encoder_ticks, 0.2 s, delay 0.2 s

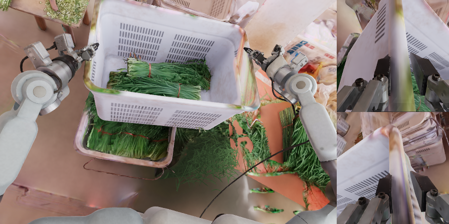R joints -126 -56 101 69 154 -26 21, 783 -81 730, 73 47 -49, 16 -82 -55, 25. L joints 5 18 8 -104 -156 31 -30, 525 490 755, 89 -11 -44, 22 -75 63, 25. Camera 82 265 1411, 41 -12 -91, 24 -94 23
613,1410,3201,2831,3801,1756,2290,25,2107,2248,2144,865,268,2403,1709,25

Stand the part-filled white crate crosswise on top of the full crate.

605,1392,3263,2880,3806,1816,2324,0,2095,2322,2195,901,283,2436,1827,0
